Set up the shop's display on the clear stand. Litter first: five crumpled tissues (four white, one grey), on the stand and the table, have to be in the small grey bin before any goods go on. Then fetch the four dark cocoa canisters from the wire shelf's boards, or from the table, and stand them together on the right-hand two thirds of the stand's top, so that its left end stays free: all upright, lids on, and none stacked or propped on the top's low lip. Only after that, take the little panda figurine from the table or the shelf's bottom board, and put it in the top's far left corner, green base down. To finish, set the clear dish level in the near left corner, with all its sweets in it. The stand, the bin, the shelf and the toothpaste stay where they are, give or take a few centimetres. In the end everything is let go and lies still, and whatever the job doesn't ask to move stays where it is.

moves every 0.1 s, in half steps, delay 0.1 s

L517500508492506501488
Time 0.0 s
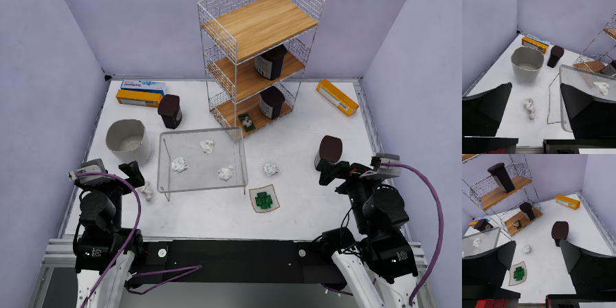C561 R566661337497509600596527500092 L411674341480508598596481521091

L534498515483512500488
L559496524472516501491
L573484526466516502500
L553472519477508501500
L548472516483502500500
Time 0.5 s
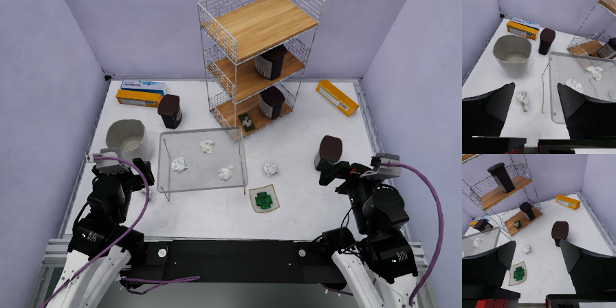C561 R566661337497509600596527500092 L421677344493523597598486511079

L546476515483498500500
L564476515482502501500
L576478514480504503500
L573484512480500503500
L576482509482500501500
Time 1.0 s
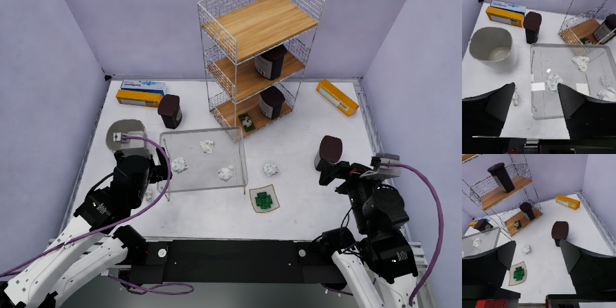C561 R566661337497509600596527500092 L437676347501541591600492502079

L548478509491496498500
L550480507491496498500
L555484503490498500500
L576476502489502502500
L559476504493500500500
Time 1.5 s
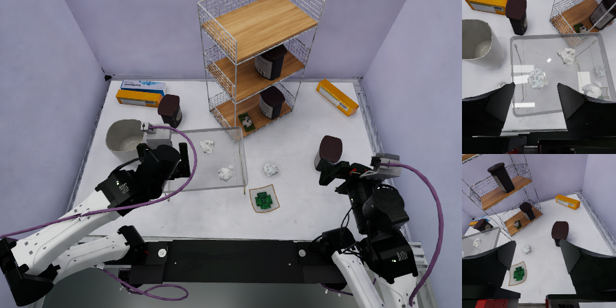C561 R566661337497509600596527500092 L451676348504551586600496497079

L558486503492500501500
L557488500490498503500
L577476500492502501500
L563478502
L556486502493500502500
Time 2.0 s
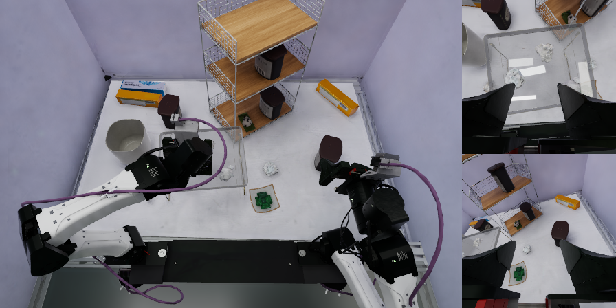C561 R566661337497509600596527500092 L465677349507559580600499493079

L557484500493498502500
L579480501490502503500
L563484499494502501500
L557486500493500502500
L560482500492500501500
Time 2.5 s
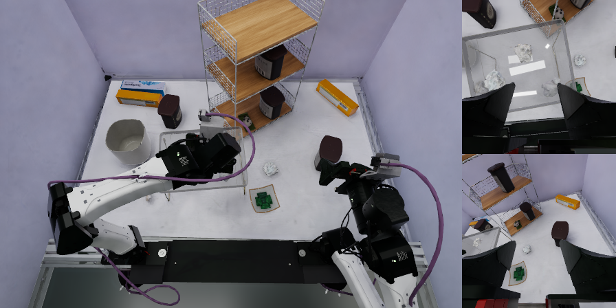C561 R566661337497509600596527500092 L480677350507565576599502489079

L584476505489502502500
L564482500490502500500
L557488500489502502500
L557488500489502502500
L572480506489502502500
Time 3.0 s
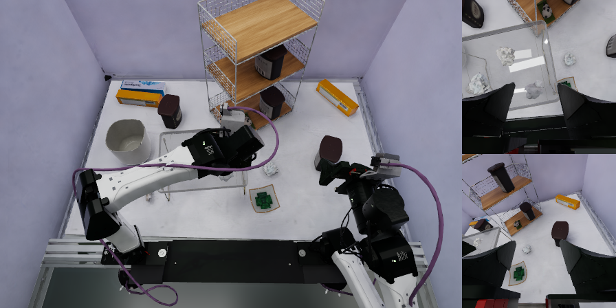C561 R566661337497509600596527500092 L493676352507569572599502487079

L584494508489504502500
L580506507485502504500
L569512504486502505500
L565524506486500502500
L559536504486500502500
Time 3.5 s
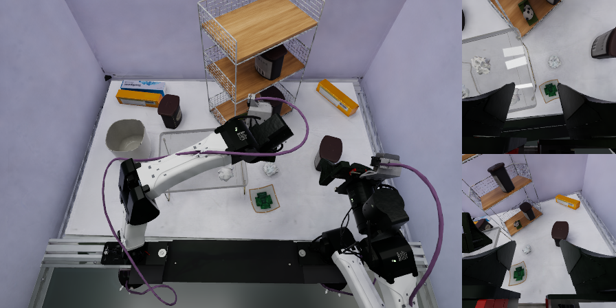C561 R566661337497509600596527500092 L510677356509574567599502485079

L555542503486498502500
L554552505486498502500
L548562506487496500500
L542568507487496500500
L528544503490496500500
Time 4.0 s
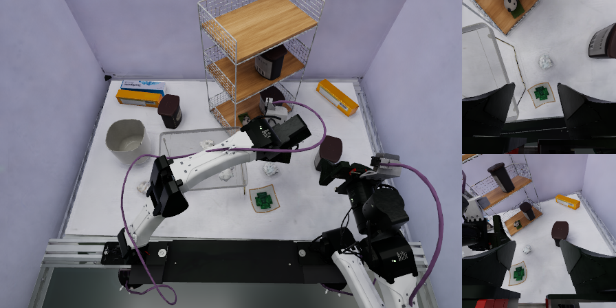C561 R566661337497509600596527500092 L521688359507579561599503485079

L528544509491496496500
L527546510491494496500
L528554513492494494500
L526548515494494495500
L515546516494494495500
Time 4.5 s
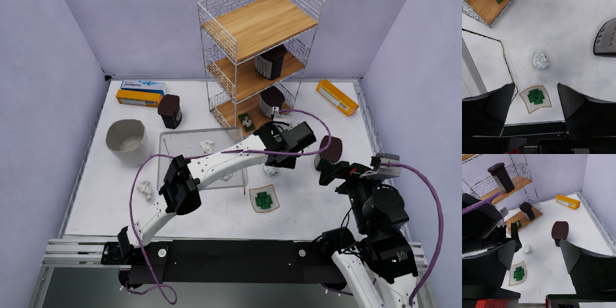C561 R566661337497509600596527500092 L527701359506583555599503485079

L510536517495494494500
L510530517495494494500
L506532515495494496500
L503536510496494499500
L501532508496494499500
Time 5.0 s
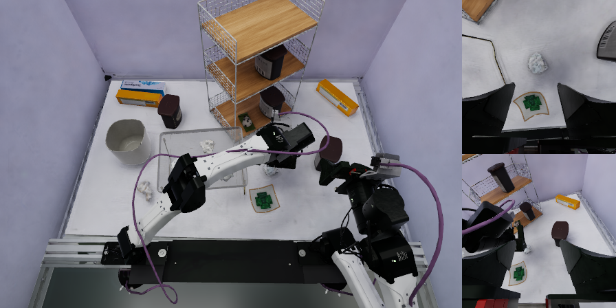C561 R566661337497509600596527500092 L528708361506585552599501487079

L501524508497494498500
L498522509498494499500
L497526508497494500500
L495530506496496502500
L496524505
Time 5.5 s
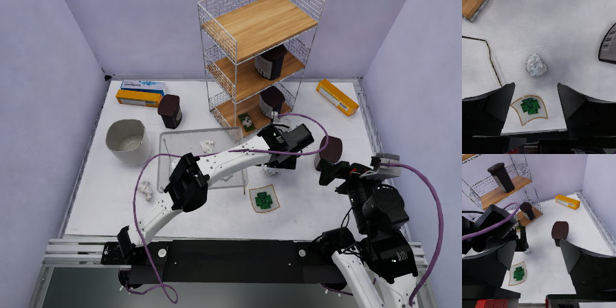C561 R566661337497509600596527500092 L529711362507586551599499488079

L495518504
L495512504
L495508504
L493508502
L493510502
L493508502
L495508504
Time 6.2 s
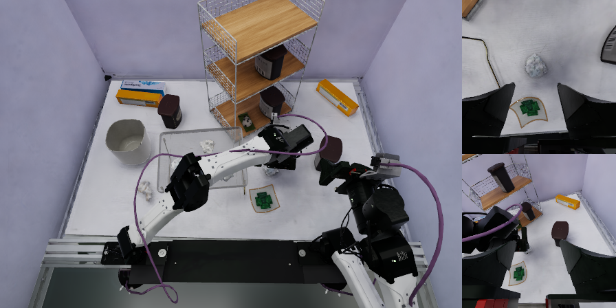C561 R566661337497509600596527500092 L529713362506586550599499488079

L496506502
hold
hold
hold
L500496500
L500496500
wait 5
L500516510
L499538519
L498558526
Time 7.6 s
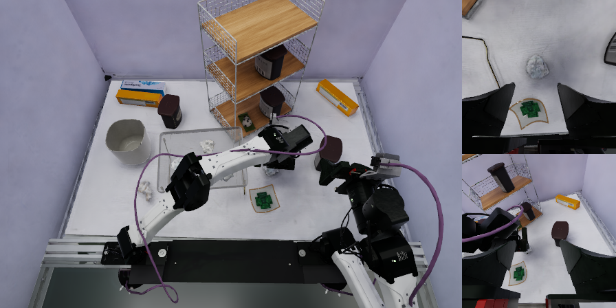C561 R566661337497509600596527500092 L529714363505587550599500490079

L499570529500502503500
L502568524
L509548519
L509538512501506498500
L510530507502506497500
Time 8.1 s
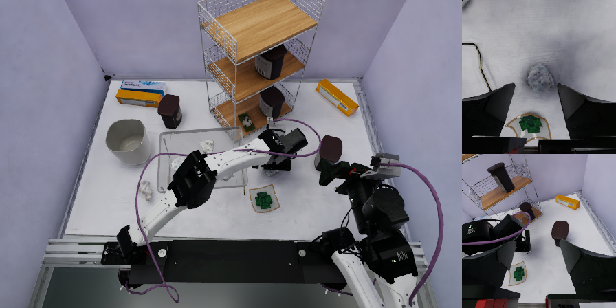C561 R566661337497509600596527500092 L527725367503587549600501492079

L505530506501506498500
L505530504
L506520505
L506522505
L503526502
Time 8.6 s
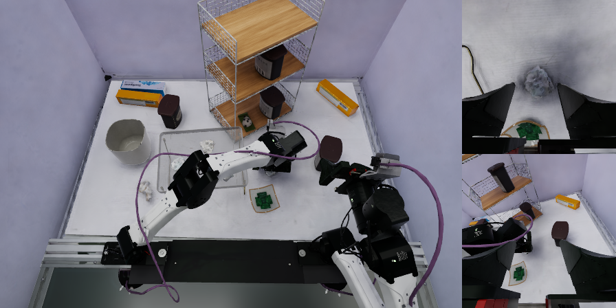C561 R566661337497509600596527500092 L528728367504587550600500491079

L502528501
L502526501
L502520501500504500494
L502516501500504500494
L500514500499504502488
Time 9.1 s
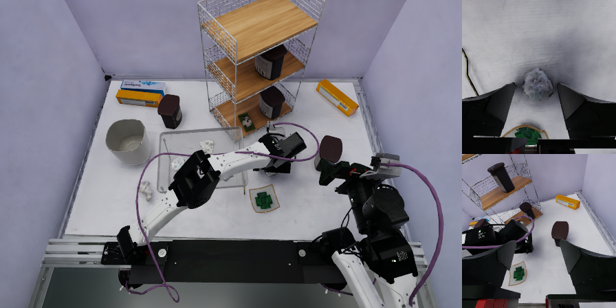C561 R566661337497509600596527500092 L528730367505586550600500491076

L498514499499504502488
L498514499499504502488
L498514499499504502488
L498514499499504502488
L497514498499504502488
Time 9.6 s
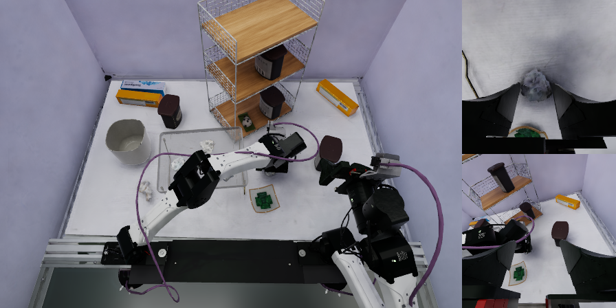C561 R566661337497509600596527500092 L529730368505586551600500490056

L496514495496502502488
L495514494496502502488
L495514494496502502488
L495514494496502502488
L495512494496500502494
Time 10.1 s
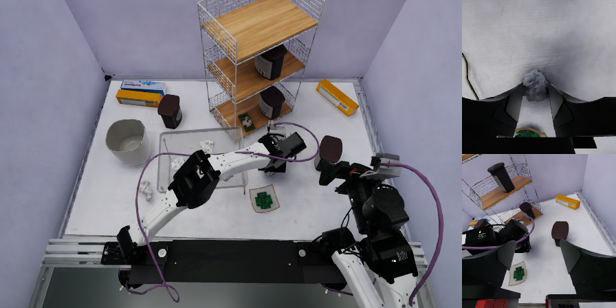C561 R566661337497509600596527500092 L529730368506585552599500489044

L495512494496500502494
L495514494495500504494
L495512494496500502504
L495512494
L495512494
L495514494
L495514494
L495514494
L495512494
L495514494
L495514494
L495512494
L495514494
L495514494
L495482494
L495452494
L490406490498500503500
L489360492503500500500
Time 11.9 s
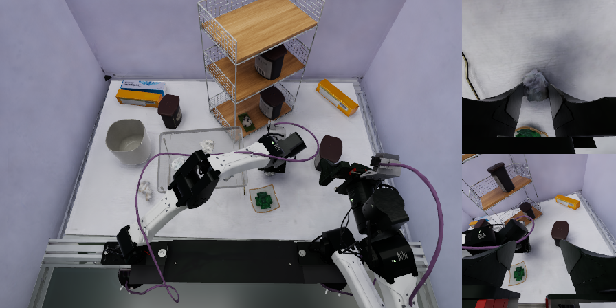C561 R566661337497509600596527500092 L528730368505586550599501489044

L481328496508502496500
L480356497508502496500
L466336495511502496500
L478358503513500492500
L465340504514502491500
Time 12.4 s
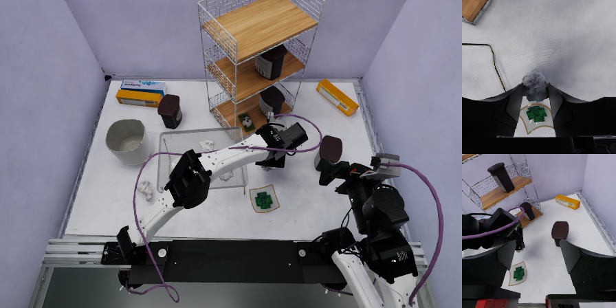C561 R566661337497509600596527500092 L525715366503587549599504488043

L452320504516502492500
L459342505516502492500
L448338503516500492500
L434344501516500492500
L417362501514500495500
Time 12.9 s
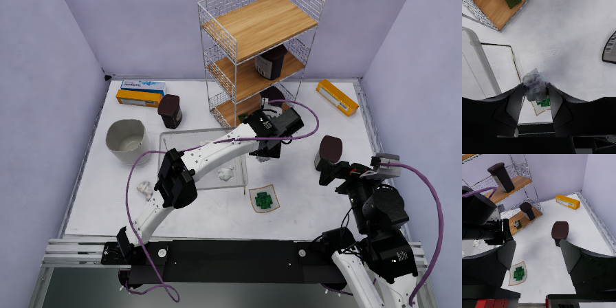C561 R566661337497509600596527500092 L519698366505586551599502487043

L403374503514498495500
L397394501511498498500
L401418496510498497500
L405434494510500497500
L406442490508500496500
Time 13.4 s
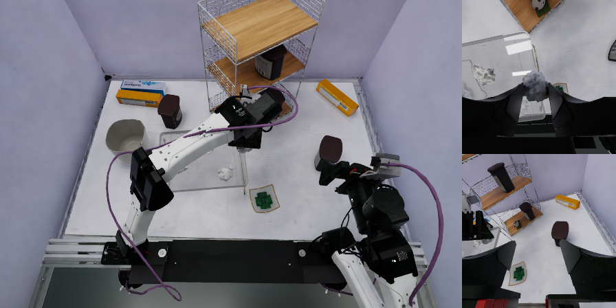C561 R566661337497509600596527500092 L503685366503585553599503489043

L440442498510502493500
L444444508513502490500
L440454513512504491500
L436466512509504494500
L429460522509502494500
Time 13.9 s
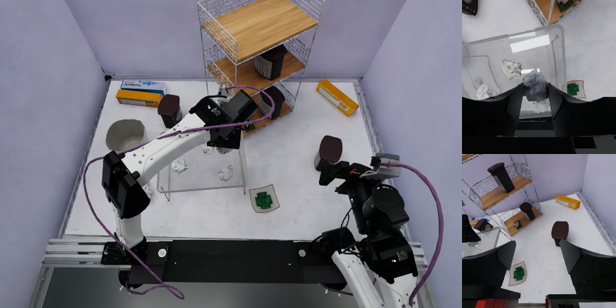C561 R566661337497509600596527500092 L485683365499586551599507490043

L432454532510504493500
L427456535509504492500
L445458527510504493500
L445458524510504493500
L445458521510506493500
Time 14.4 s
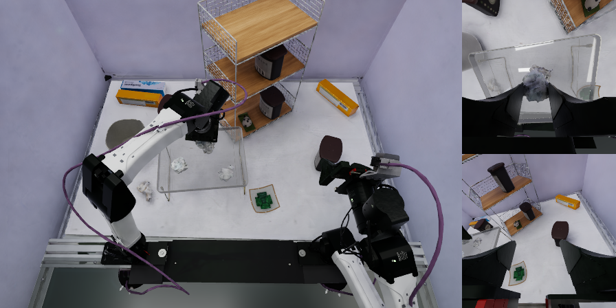C561 R566661337497509600596527500092 L469683370497587550600508494043

L429460525509506494500
L441458523512504494500
L441460523512504494500
L443464523512504494500
L429466525511504496500
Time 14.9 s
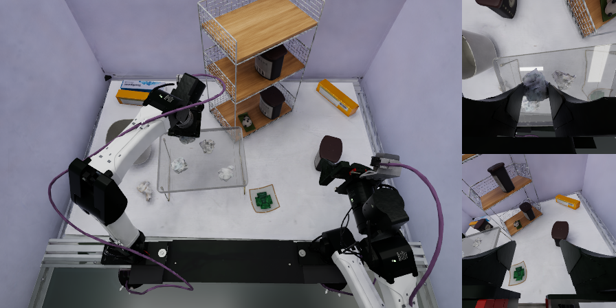C561 R566661337497509600596527500092 L457683374496587549600508495043

L442464524511502496500
L442464522514504495500
L445466521514506495500
L429470522514504495500
L441466523515504496500
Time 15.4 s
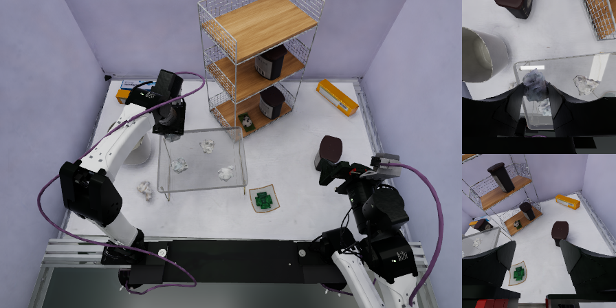C561 R566661337497509600596527500092 L443685377496588546600507496043

L442466524515504496500
L443468523514506498500
L431470526514504498500
L442470522516504499500
L440472520516504499500
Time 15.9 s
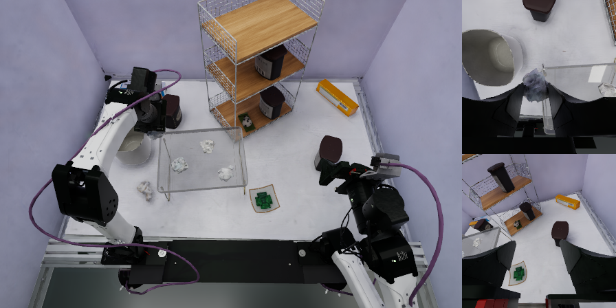C561 R566661337497509600596527500092 L427686380494589546600507500043

L442476522514506501500
L428476526516506499500
L439472525514504501500
L441482523513506500500
L444492526510506500500
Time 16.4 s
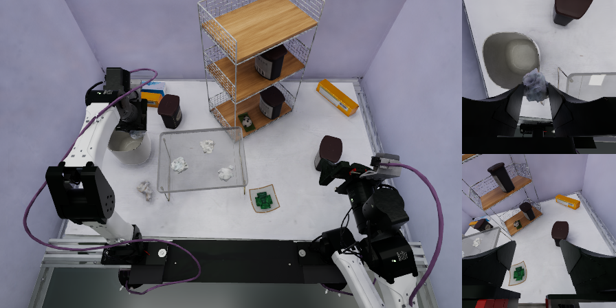C561 R566661337497509600596527500092 L414687382493588546600507503043

L435500527507506500500
L427514528504504501500
L434522526502506501500
L461510523504508501500
L482516521501508498500
